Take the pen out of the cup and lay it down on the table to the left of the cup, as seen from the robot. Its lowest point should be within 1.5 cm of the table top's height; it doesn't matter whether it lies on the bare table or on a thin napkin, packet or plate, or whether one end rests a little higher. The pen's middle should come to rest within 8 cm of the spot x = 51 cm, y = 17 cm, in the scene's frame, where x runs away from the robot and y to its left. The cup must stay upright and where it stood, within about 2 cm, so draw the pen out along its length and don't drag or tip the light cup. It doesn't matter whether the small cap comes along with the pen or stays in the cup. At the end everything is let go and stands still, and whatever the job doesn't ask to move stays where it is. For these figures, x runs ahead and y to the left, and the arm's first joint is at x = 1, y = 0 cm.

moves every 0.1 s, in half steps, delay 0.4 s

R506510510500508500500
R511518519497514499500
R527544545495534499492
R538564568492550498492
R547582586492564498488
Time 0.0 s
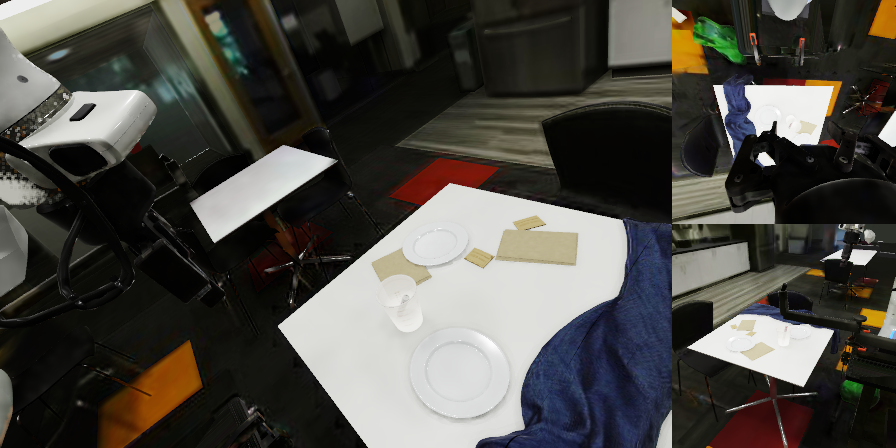C530 R440546323499597523443481580088e333479255

R553592592490570499494
R556596595490574499489
R561598594490576499494
R562598596491576501489
R563596598491576501494
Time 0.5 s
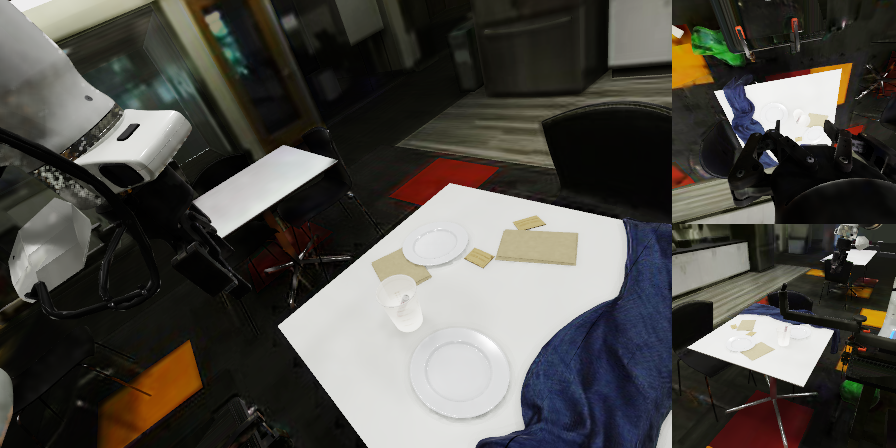C530 R445555333507598519462485591076e337474261

R565592601492576502489
R570590602491576501494
R574590605491576501489
R573592608491574501494
R574594609493576500489
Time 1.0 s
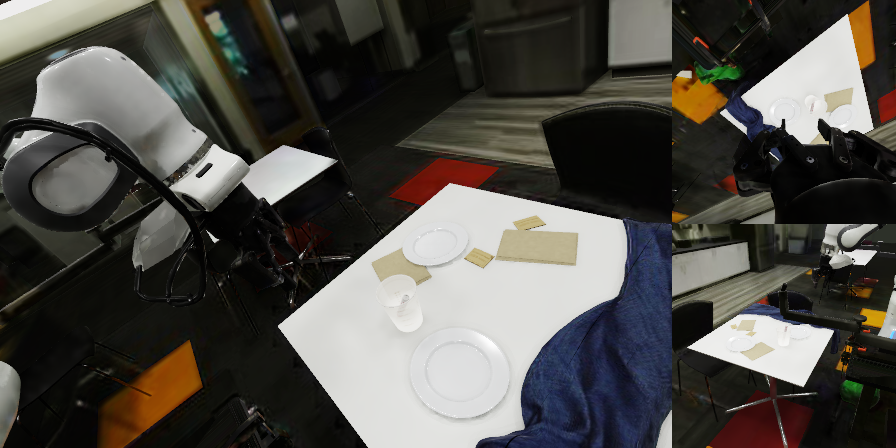C530 R453573349516598508507491599060e352465281

R575596614493576500494
R574600612494576501489
R573604610494578501494
R574612605491576501490
R571622600490574499495
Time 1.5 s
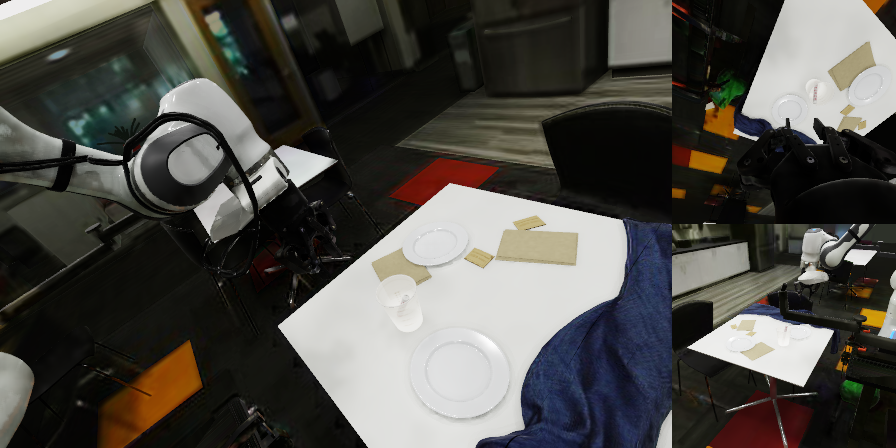C530 R463589366519598493550497586044e379464298

R563622579490560499494
R555618558490548499500
R543590533493532500500
R534562517495520499500
R526528508493512497500
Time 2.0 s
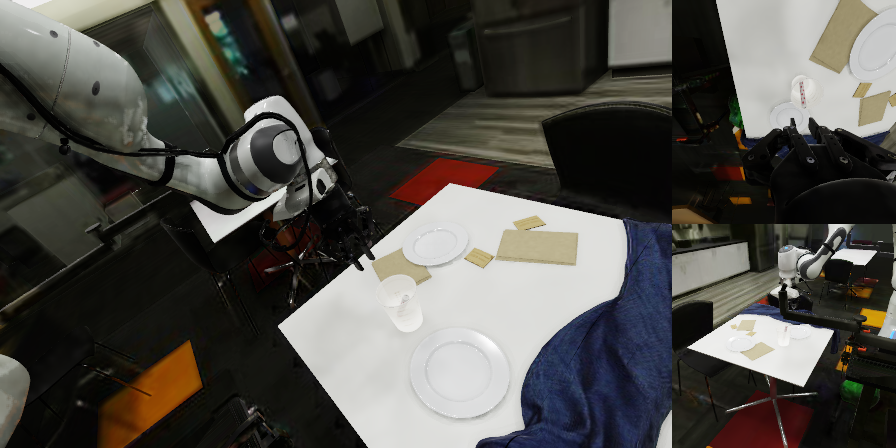C530 R473608383514597482583499556030e410476310

R519506505495506496500
R514494503495504496500
R510490501495502496500
R509490499495502496500
R508492498493502497500
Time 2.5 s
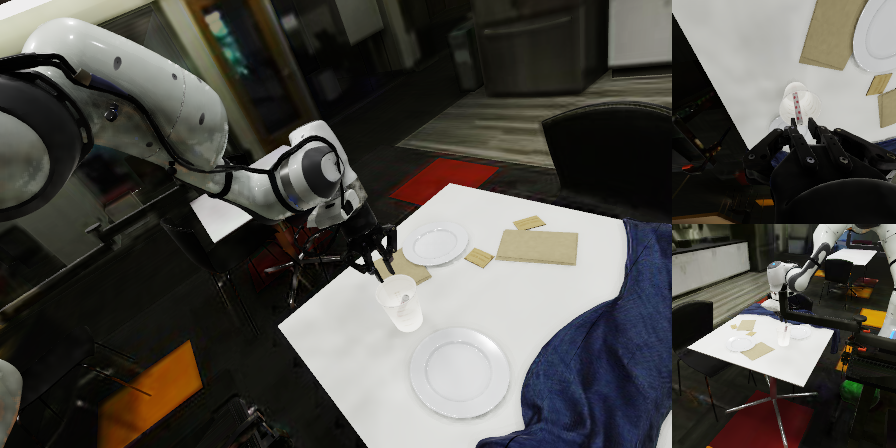C530 R478624388509597478591501542028e422489319

R506494499
R504496500
hold
hold
hold
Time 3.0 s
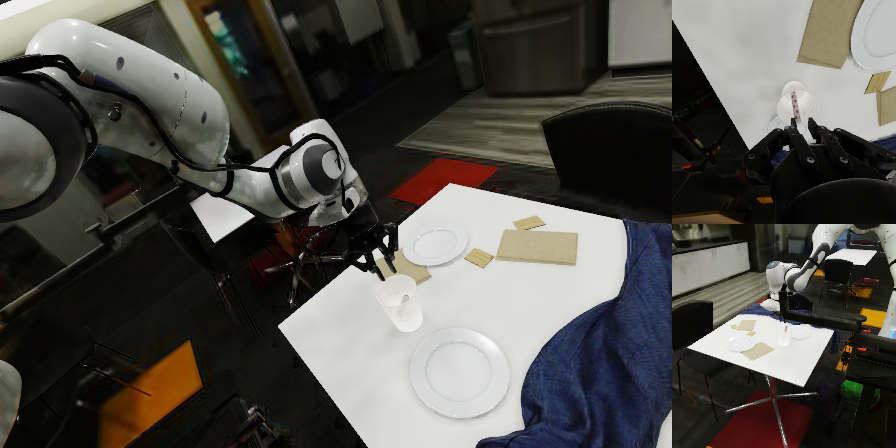C530 R479623388510597477591500541028e422489320

hold
hold
hold
hold
hold
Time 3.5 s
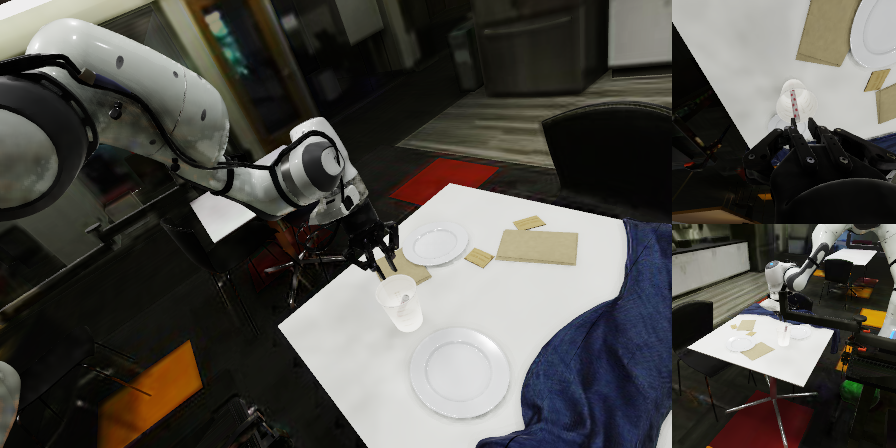C530 R480622388511596476591500541028e422489320

hold
R499506498502496499500
R498514497502492499500
R498532492503480501500
R496550486503470501500
R496566481504466502500
R497572479502468503500
R495554484502476503500
R497548488504484502500
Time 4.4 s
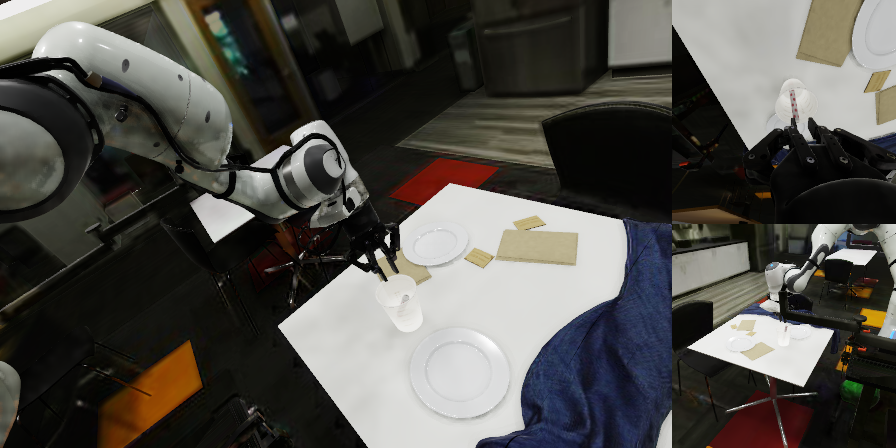C530 R480624388512596475590500544028e423490320

R498538492504488502500
R499534494504490502500
R499532494504492502500
R498528497504494502500
R499524498504494502500
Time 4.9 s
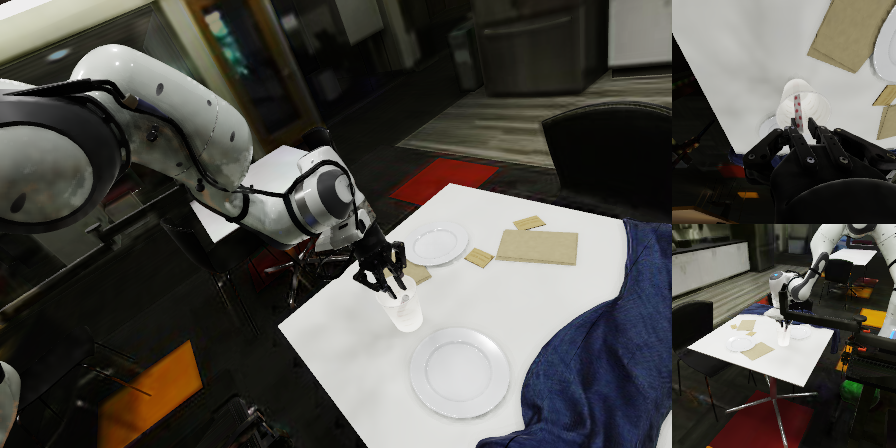C530 R481635384515596477583501555028e426494321

R500522500504494500500
R503520501504494500500
R503522501504494500500
R501518502
R500512504
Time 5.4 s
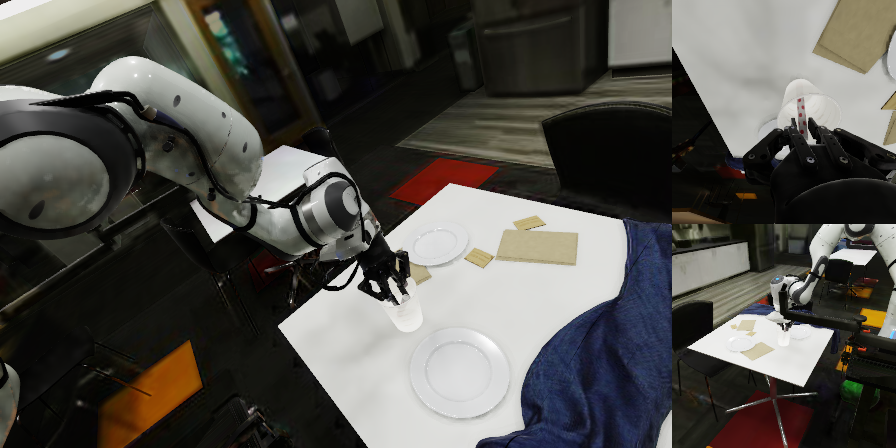C530 R481641383514596477583501556028e428497322

R499506505
R500502507
R500502507
R500502504
hold
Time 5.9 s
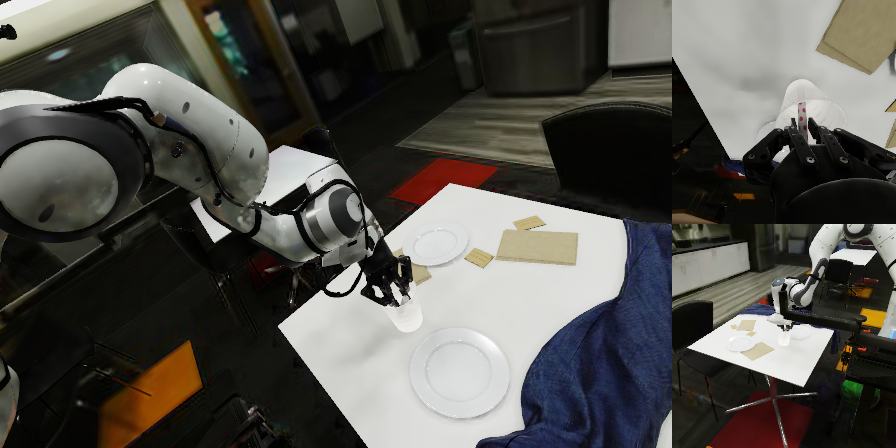C530 R481644382515596477582501557028e429498323

hold
hold
R496500498
R496500498
R496500498
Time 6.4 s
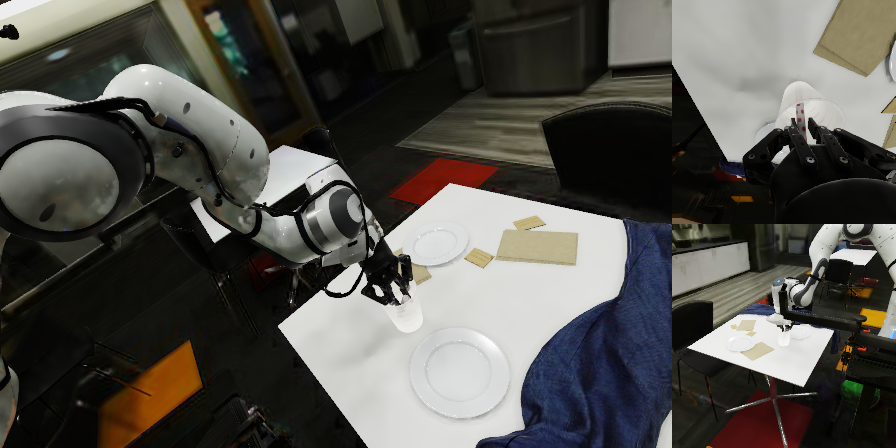C530 R482644383515597479582500558028e429498323

R496500498
R498498497
hold
hold
hold
hold
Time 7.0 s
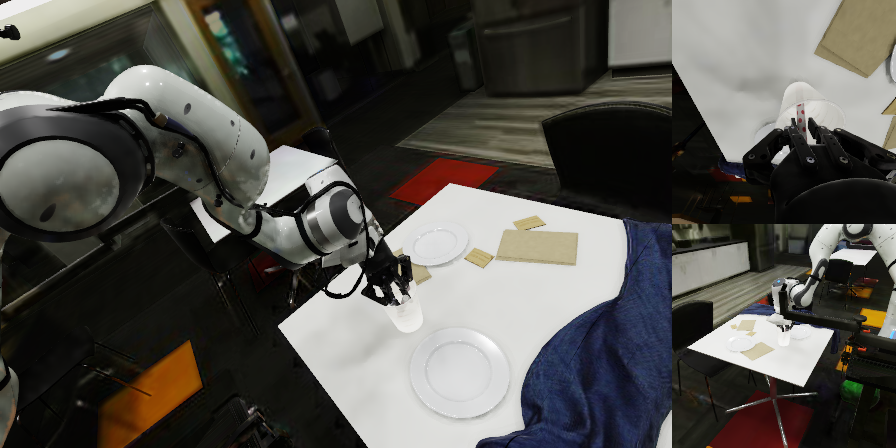C530 R481644383515597479581500559028e429499323

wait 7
R499498498500500500472
R499498498500502500472
R499500498500502500475
R500500500500502500484
R498500501500502500485
R498500501500500500485
hold
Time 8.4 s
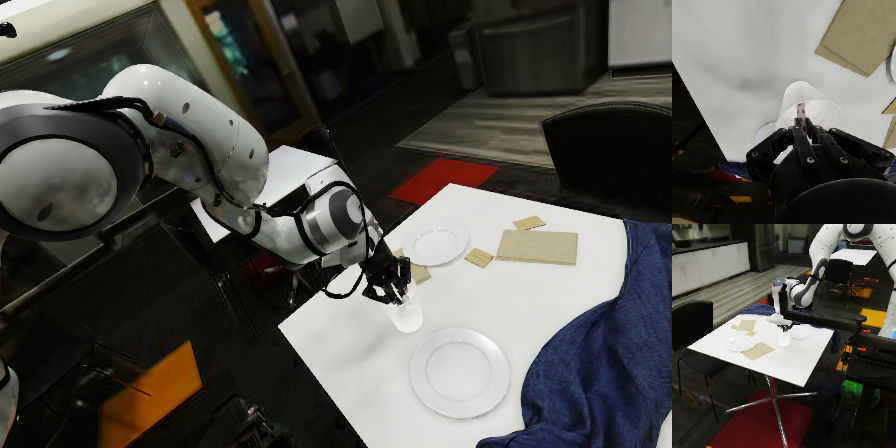C530 R481644383515597479581500559015e428498323

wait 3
R498492501
R498482501
R498464501
R498448501
R497428499
R496412493
R498392485
R501378478
R501382474
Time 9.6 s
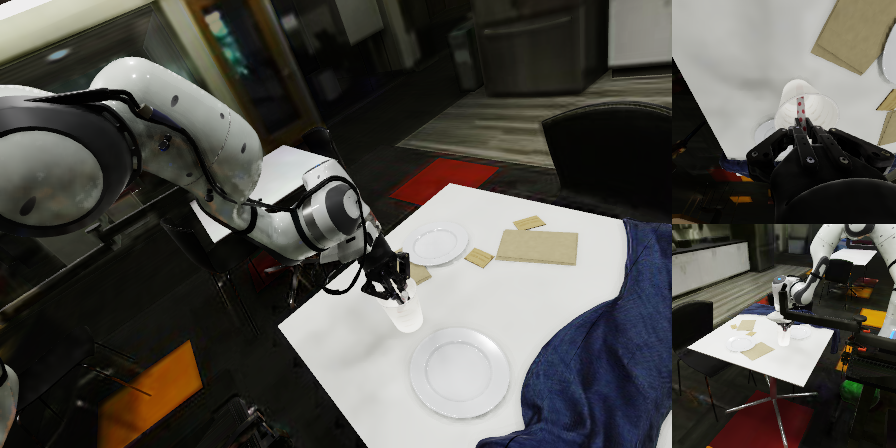C530 R482640383516597480581498558015e427495322

R501392474496500505490
R496420477496500505490
R493446481496500505490
R490472487496498505490
R490488492496498505490
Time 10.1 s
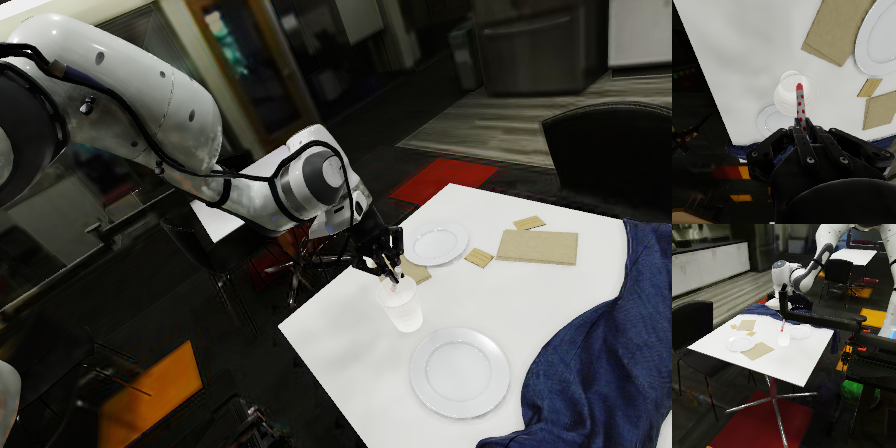C530 R484621383517597481581498558015e420486317

R491496493496498505490
R492498495
R495498496
R496498498
hold
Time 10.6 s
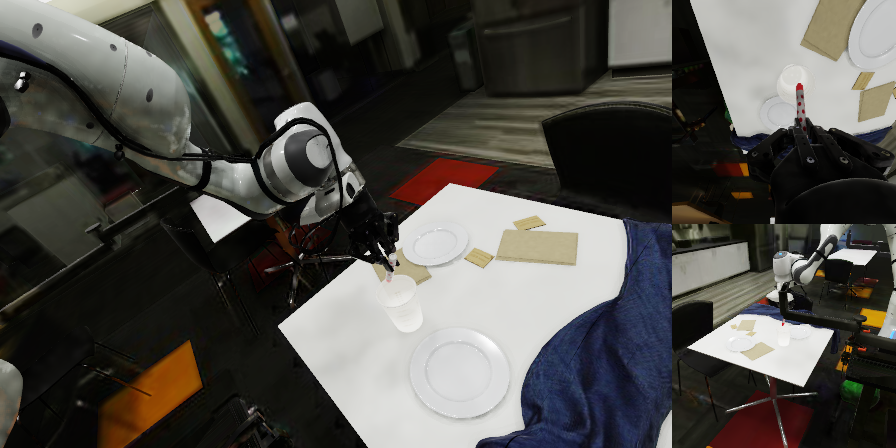C530 R484612380517597480581498558015e415481314

hold
R504496502
R505496504
R505498504
R504500502
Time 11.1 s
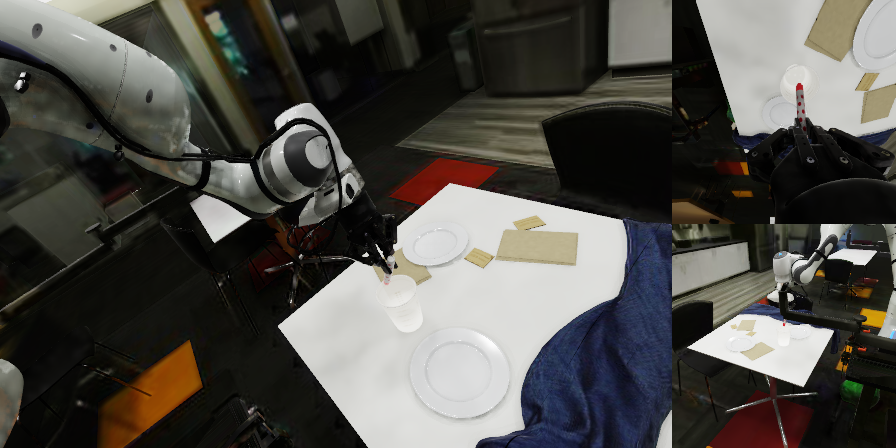C530 R483612379515597479581500559015e415481314

hold
hold
hold
hold
hold
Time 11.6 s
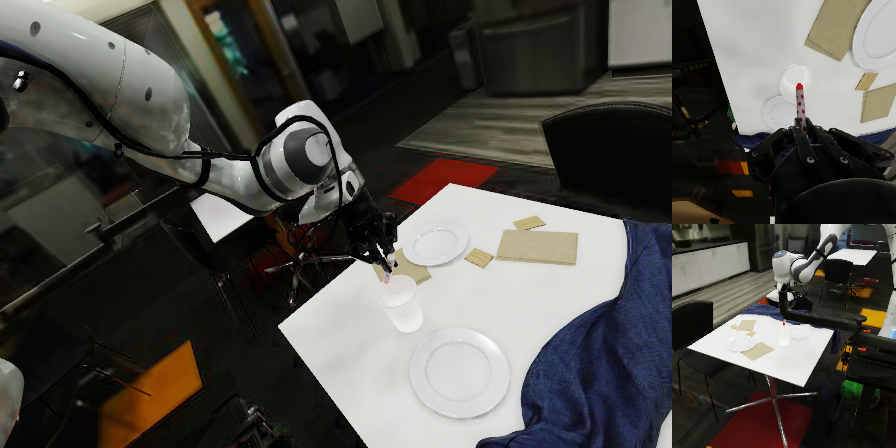C530 R483612380515597479581500559015e415481314

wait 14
R492504502507504503490
R482508506512506504490
R461520512528514509490
R441532514541520515490
R420542510551524519490
R410542505555528518490
R404542503557530517490
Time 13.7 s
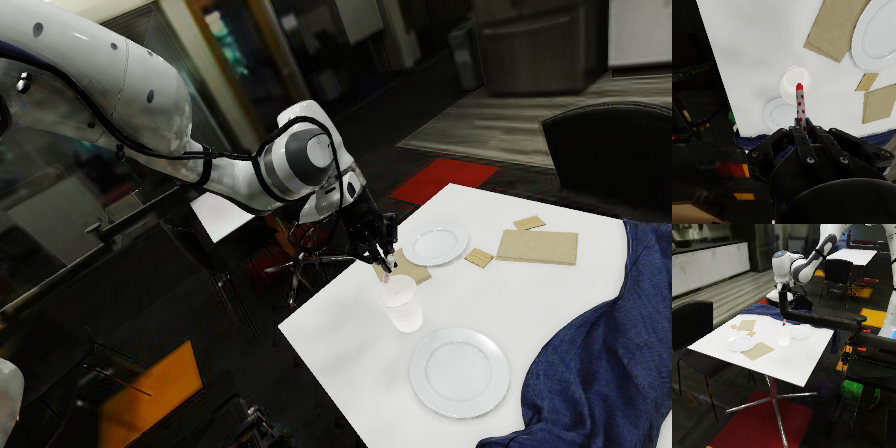C530 R483612381513597481583500556015e416481313

R401542501557530517490
R401548501557530517490
R402558503558530519490
R404576506558530519490
R407592511559532521490
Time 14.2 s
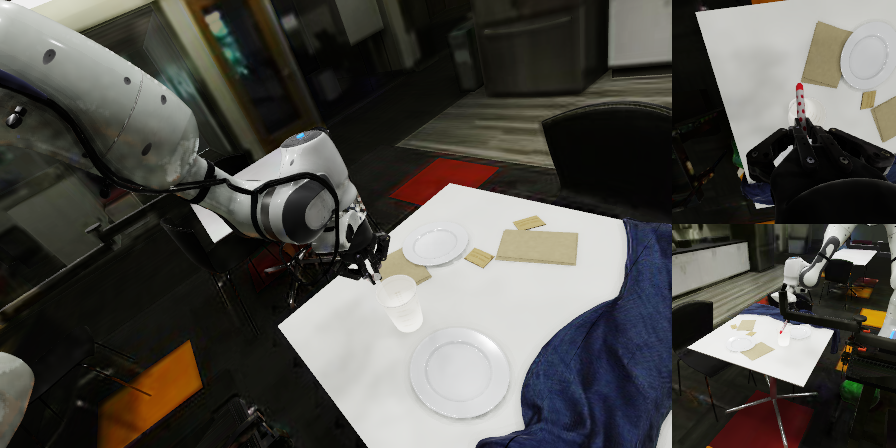C530 R470622386499599513591496541015e420481307

R415610518556530520490
R422620525553526519490
R441616530541520515490
R460606531532514511490
R481582527521508504490
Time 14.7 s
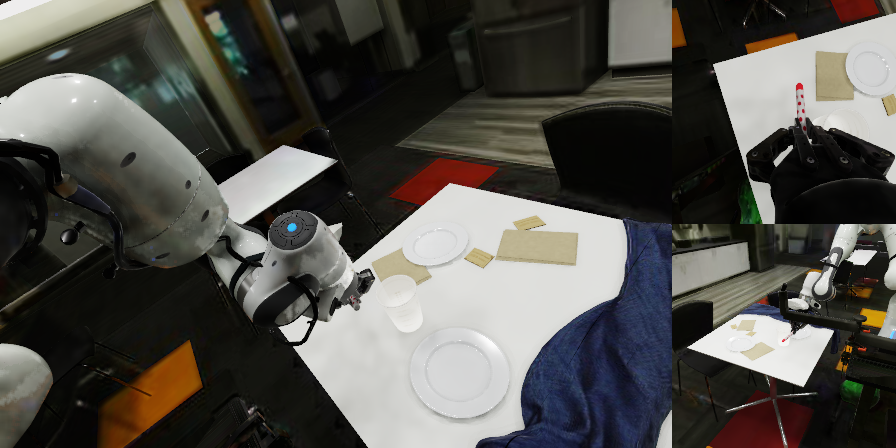C530 R453637386493587549598497519015e435495294

R496560525514506501490
R503536521510504497490
R505522516507502496490
R503508512504500495490
R500500507
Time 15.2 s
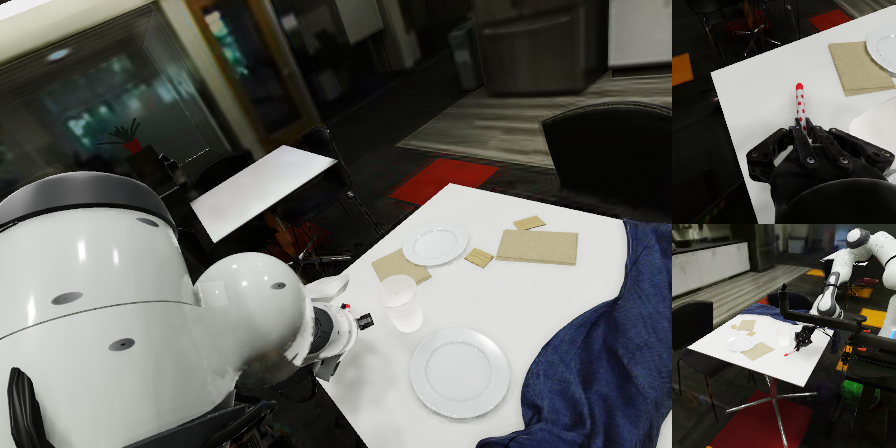C530 R445656388491578562599502511015e451524284

R498500504
R498500504
R498500504501500497527
R498500504501500497527
R498500504501500497526
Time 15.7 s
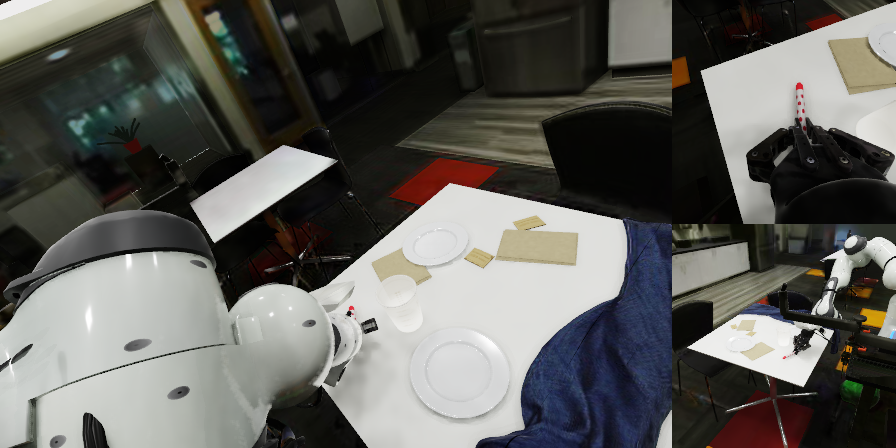C530 R446660389492576565600502510015e453531283

R497500502502500499517
R497498502500500500508
R498496501
hold
hold
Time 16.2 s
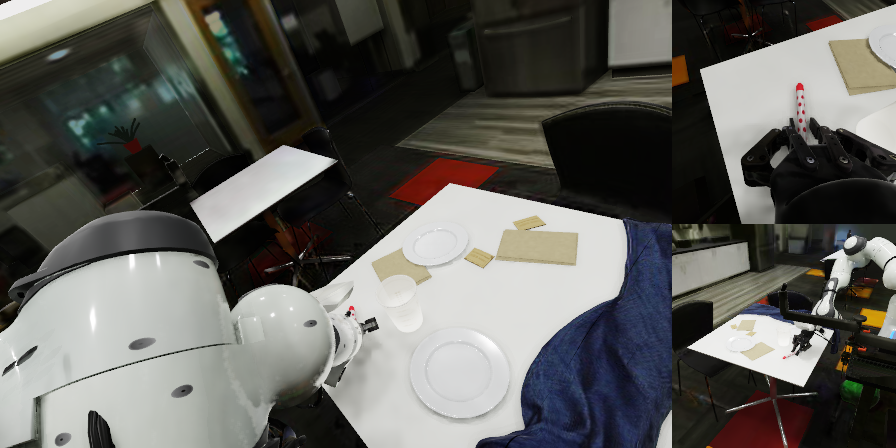C530 R445660390493576565599500510038e453532283

hold
hold
hold
hold
R502484499
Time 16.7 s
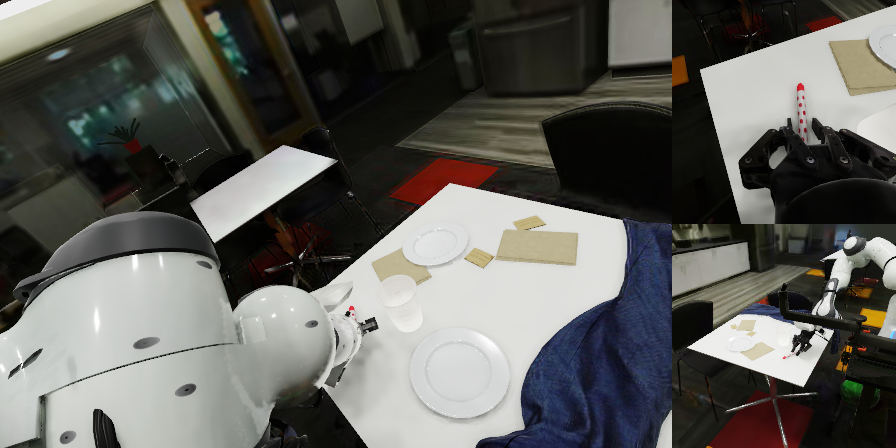C530 R445660390493576565599500510042e453532284

R502470499
R501440497486500499500
R498410497470500497500
R492394491453498495500
R488384488439496495500
R489388486438496493500
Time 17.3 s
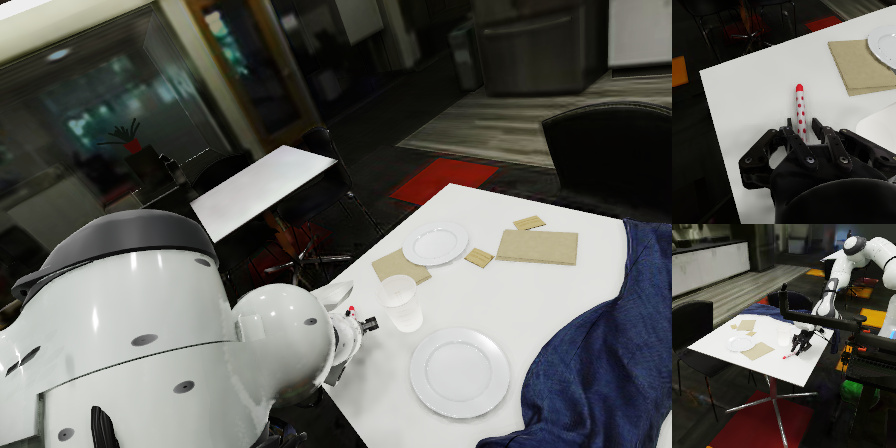C530 R446659390494576565600500509042e450526288

R501392478442498488500
R510408473456502489500
R505432469468502493500
R499466463479504501500
R493496457487502505500
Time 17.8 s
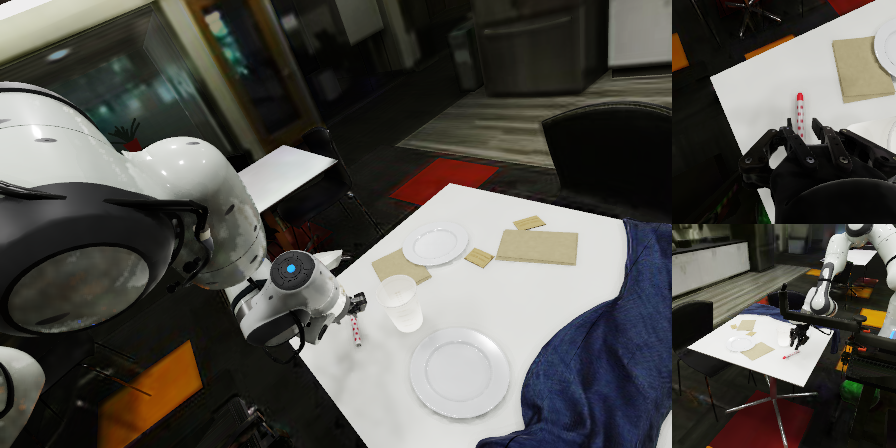C530 R444647393493590544599502511042e438502307

R492512458492502507500
R487518463494502506500
R486516469494500506500
R485514474495500508500
R486510480496498505500
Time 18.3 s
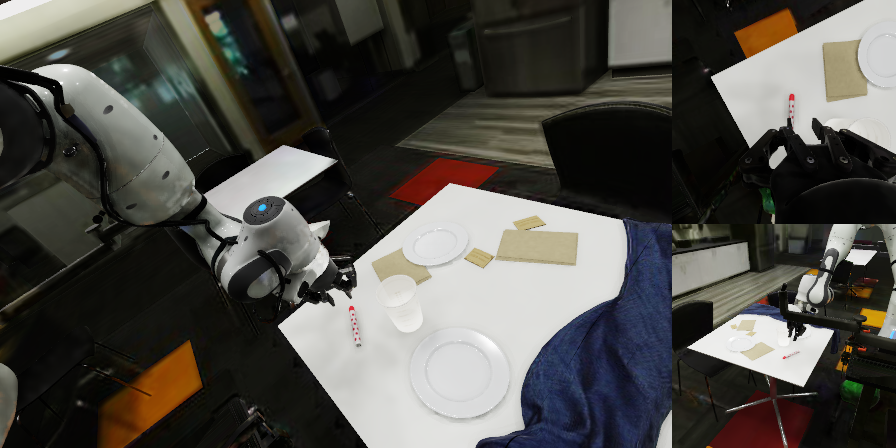C530 R447635393499596530599497510042e415483319

R492506486
R496502493
hold
hold
hold
